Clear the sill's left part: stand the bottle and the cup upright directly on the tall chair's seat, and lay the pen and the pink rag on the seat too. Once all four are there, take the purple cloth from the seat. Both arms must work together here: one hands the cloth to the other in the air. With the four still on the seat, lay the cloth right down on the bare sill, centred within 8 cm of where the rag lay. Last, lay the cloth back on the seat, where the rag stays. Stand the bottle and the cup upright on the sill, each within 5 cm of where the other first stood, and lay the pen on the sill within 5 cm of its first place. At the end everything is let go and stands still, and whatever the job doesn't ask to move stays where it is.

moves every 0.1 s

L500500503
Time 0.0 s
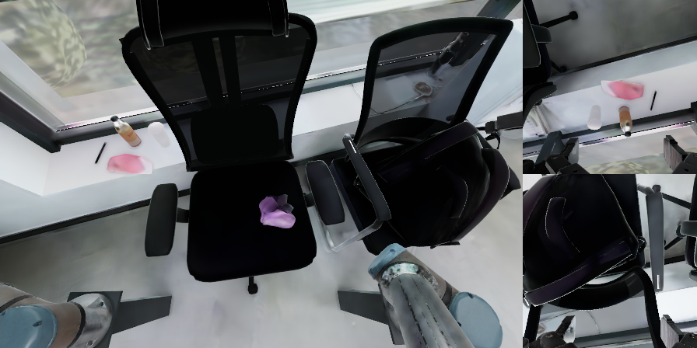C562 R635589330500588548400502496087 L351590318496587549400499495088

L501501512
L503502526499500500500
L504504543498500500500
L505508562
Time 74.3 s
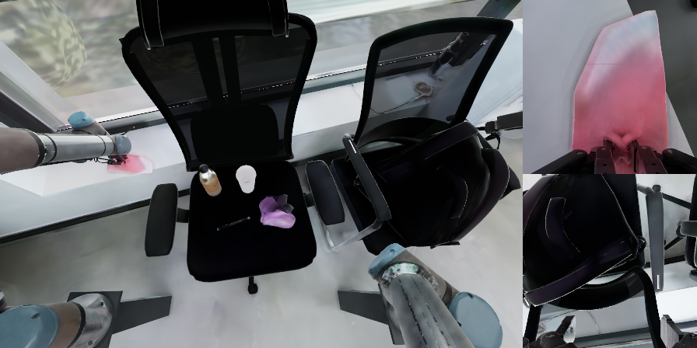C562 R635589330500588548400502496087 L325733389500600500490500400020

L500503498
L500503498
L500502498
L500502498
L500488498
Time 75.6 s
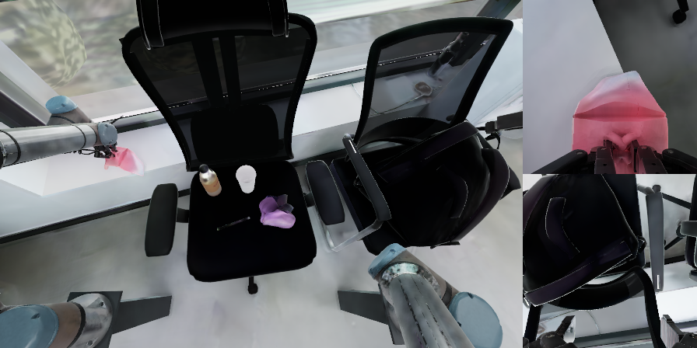C562 R635589330500588548400502496087 L329708383500600499491499400020

L536442451
L540440444
L532453455
L533453453500499500490
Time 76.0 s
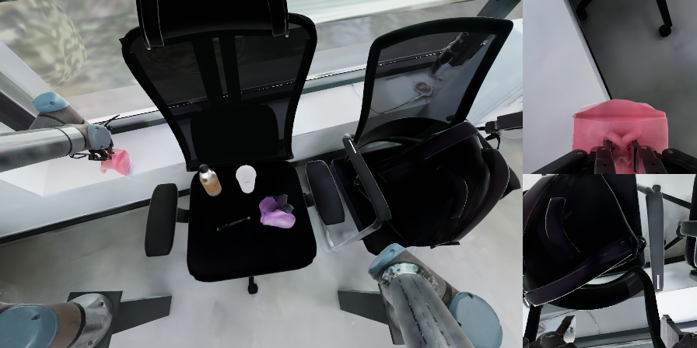C562 R635589330500588548400502496087 L337696372500600499491499400020

L535452451
L538447447
L542442442501499500490
L533454455
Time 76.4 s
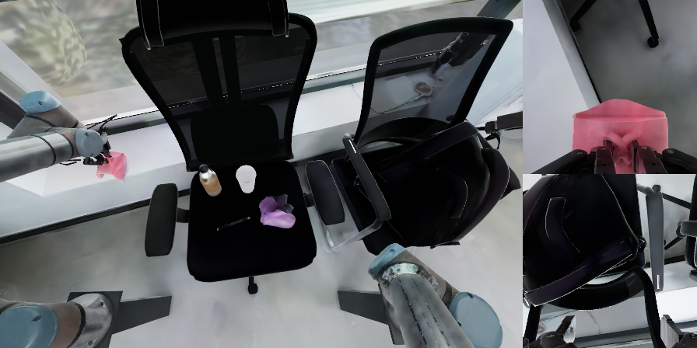C562 R635589330500588548400502496087 L346683359500600499492499400020

L533453453
L534452451
L538447446500499500490
L541443441
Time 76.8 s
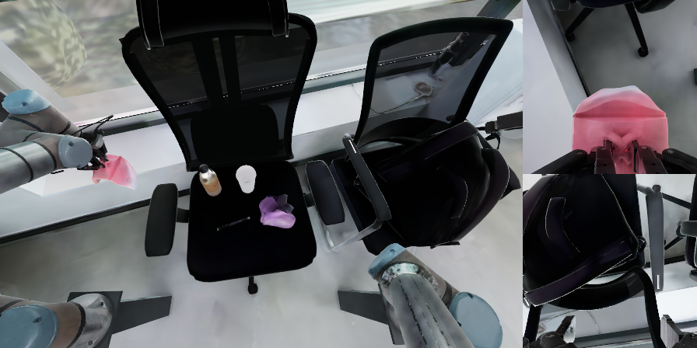C562 R635589330500588548400502496087 L355671347500600500493500400020

L532455454
L533454452
L534453451500499500490
L538448446
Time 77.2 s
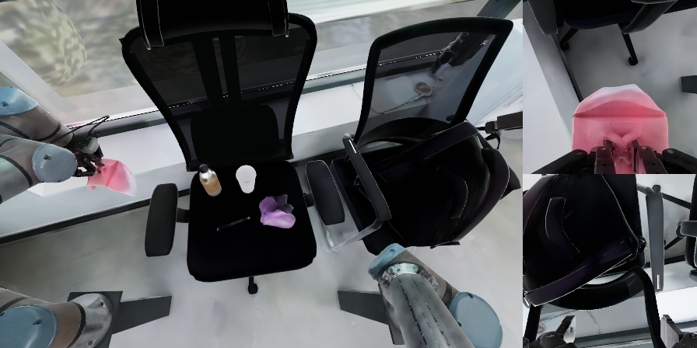C562 R635589330500588548400502496087 L363660335499600500494500400020

L541444441
L532456454
L533454452500499500490
L534453450
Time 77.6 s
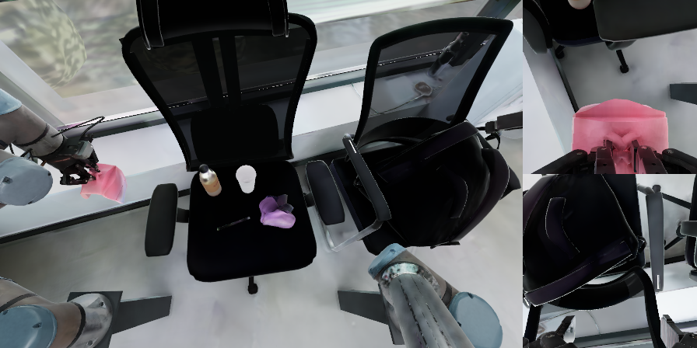C562 R635589330500588548400502496087 L372648323499600500494500400020

L537448445
L540443441501499500490
L531455454
L532453453
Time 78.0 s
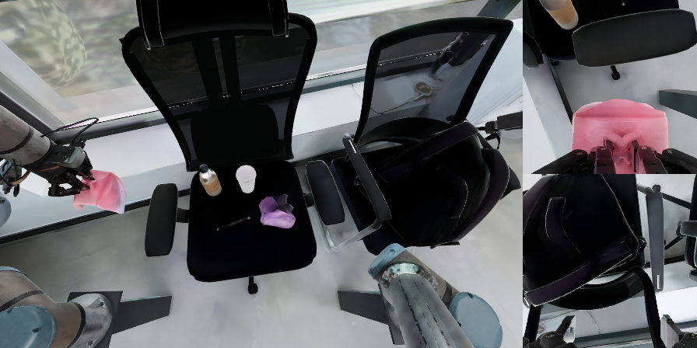C562 R635589330500588548400502496087 L381636311499600500495500400020

L533451451501499500490
L537446446
L540442441
L531454454
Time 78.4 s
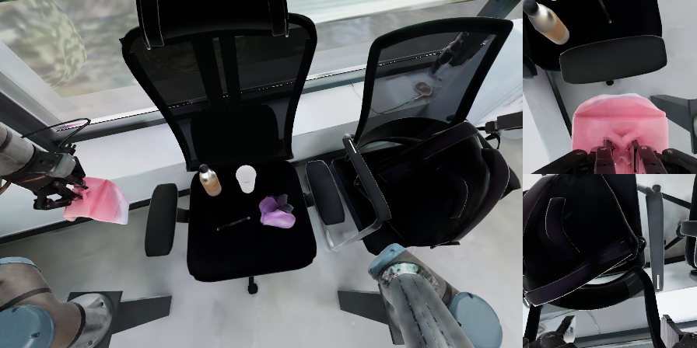C562 R635589330500588548400502496087 L390624298499600500496500400020

L531453452500499499490
L532452451
L532452451
L532453452
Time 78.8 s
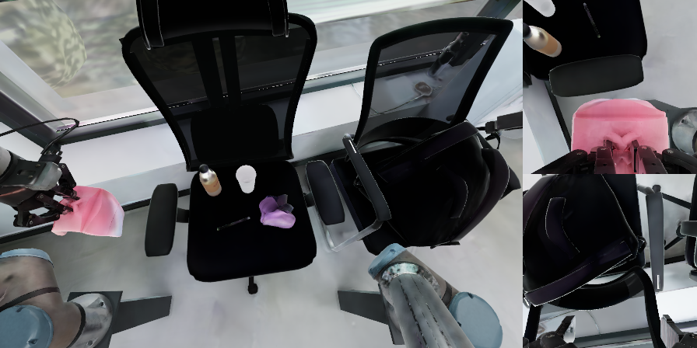C562 R635589330500588548400502496087 L398613287500600500497500400020

L523465464
L515476476
L508486486
L503492493
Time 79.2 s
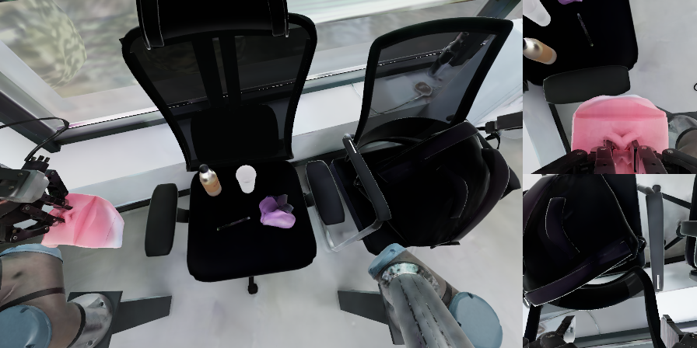C562 R635589330500588548400502496087 L403607280500600500497500400020

L501495496
L500497498
L500498499
hold
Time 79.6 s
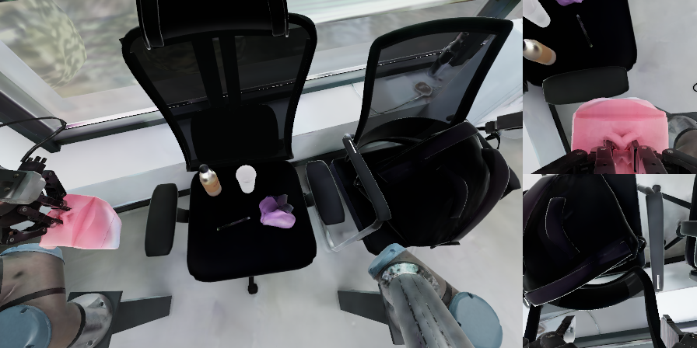C562 R635589330500588548400502496087 L403606280500600500497500400020

hold
hold
hold
hold
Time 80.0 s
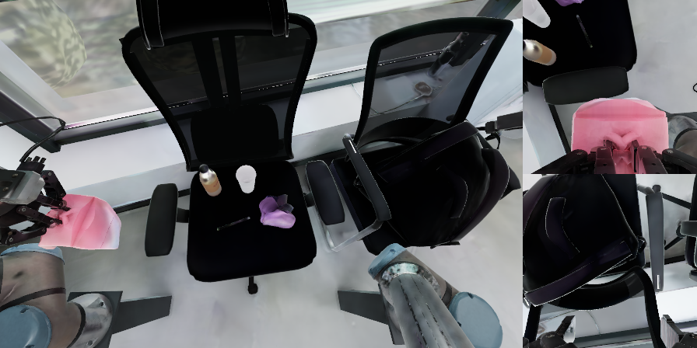C562 R635589330500588548400502496087 L403606280500600500497500400020

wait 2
L506502502
L522506507
L547514514
L577525521
L606539525
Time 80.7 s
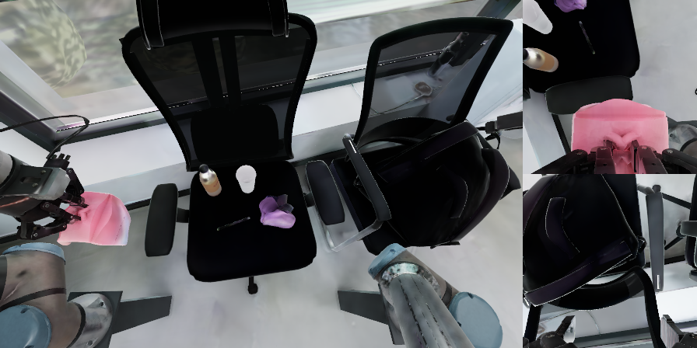C562 R635589330500588548400502496087 L410607282500600500497500400020

L631555525
L608548518
L620562512
L628577504
